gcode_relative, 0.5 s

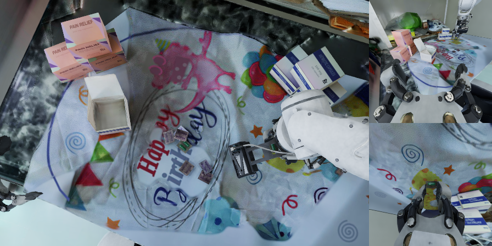R 356 -206 46, 0 0 -100, 93 36 0, 25. L 270 315 124, 62 -78 6, -78 -62 0, 120. Camera 217 -8 921, 20 1 -98, 7 -100 0

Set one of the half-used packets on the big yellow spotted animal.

T1 G91 G1 X6.6 Y-47.5 Z-14.1 A-0.1 B0.0 C0.8 S0.0
